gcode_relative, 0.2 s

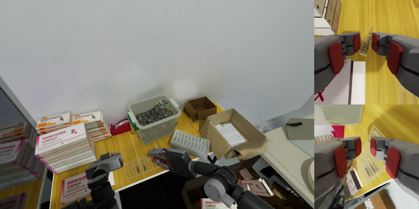R 516 21 37, 49 66 -57, -33 -47 -82, 29. L 518 265 17, 61 22 -76, 36 -93 1, 30. Base. Camera 79 -2 814, 75 0 -66, 1 -100 1

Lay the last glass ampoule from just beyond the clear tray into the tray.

T1 G91 G1 X0.0 Y0.0 Z0.0 A0.0 B0.0 C0.0 S30.3
T2 G91 G1 X-0.5 Y1.7 Z-0.8 A0.5 B0.0 C0.0 S24.9
